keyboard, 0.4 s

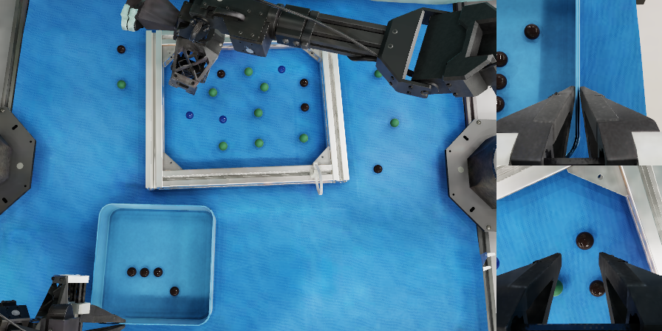R -73 741 349, -18 98 6, 34 0 94, 28. L -184 730 -96, 73 68 -1, -2 0 -100, 3. Camera 791, 3 98 21, 100 -3 0

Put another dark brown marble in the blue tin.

L> x3
